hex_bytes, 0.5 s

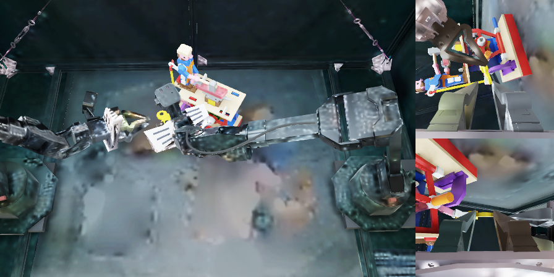R -93 829 463, -41 68 61, -84 -3 -54, 26. L -154 822 466, 83 26 49, -27 96 -6, 19. Camera 961, 1 89 45, 100 -1 0

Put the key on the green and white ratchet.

7FF8057FF800800800FFF8758D677EA447D34A4A33
